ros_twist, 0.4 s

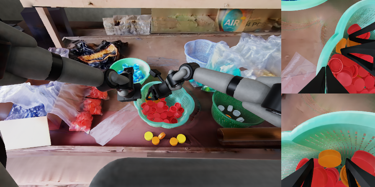R 538 14 43, 16 58 -80, 60 -70 -38, 47. L 501 87 86, 46 -31 -83, -11 -95 30, 1. Base. Camera 62 58 564, 69 1 -72, 2 -100 0

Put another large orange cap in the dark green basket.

right_twist: {linear: {x: 0.005, y: 0.017, z: -0.023}, angular: {x: 0.00, y: 0.00, z: 0.00}}
right_gripper: {position: 0.048}
left_twist: {linear: {x: 0.000, y: 0.000, z: 0.000}, angular: {x: 0.00, y: 0.00, z: 0.00}}
left_gripper: {position: 0.000}
cmd_vel: {linear: {x: 0.000, y: 0.000}, angular: {z: 0.000}}
